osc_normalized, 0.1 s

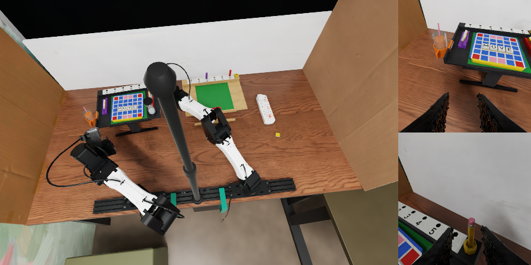R 589 175 231, 80 58 -15, 58 -81 -2, 30. L 235 386 249, 88 22 -42, 24 -97 0, 29. Camera -194 -10 1011, 48 -3 -88, -10 -99 -2

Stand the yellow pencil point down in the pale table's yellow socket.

[0.016, 0.011, -0.005, 0.000, 0.000, 0.000, 0.36, 0.000, 0.000, 0.000, 0.000, 0.000, 0.000, 0.38]
